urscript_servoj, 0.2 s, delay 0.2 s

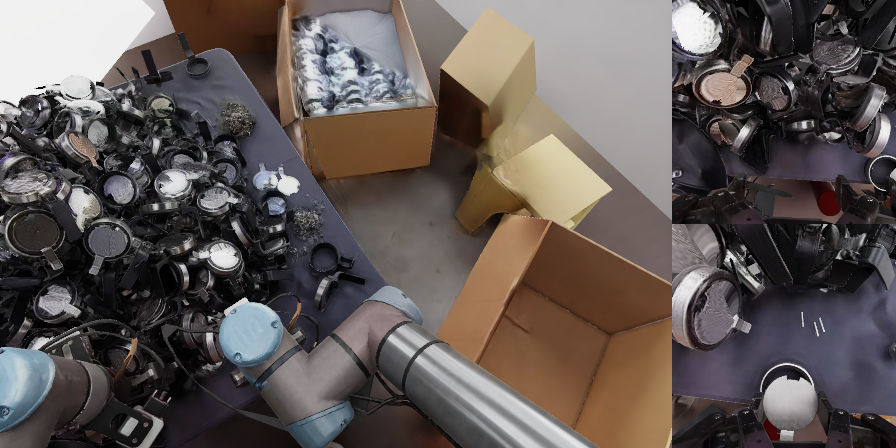R joints 125 -67 103 -129 -88 187, 408 151 69, 1 4 -100, 48 -88 -3, 56. L joints 76 -108 128 -111 -90 143, 361 353 178, 0 1 -100, 40 -92 0, 88. Camera 293 46 881, 43 -6 -90, -13 -99 0
servoj([2.1796, -1.1607, 1.7934, -2.2465, -1.5436, 3.2663]) # right
rq_move(91) # right
servoj([1.3231, -1.8836, 2.2351, -1.9316, -1.5635, 2.4927]) # left
rq_move(0) # left

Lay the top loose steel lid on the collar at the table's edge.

servoj([2.1813, -1.1356, 1.8177, -2.2969, -1.5338, 3.2461]) # right
rq_move(122) # right
servoj([1.3239, -1.8861, 2.2339, -1.9302, -1.5644, 2.4939]) # left
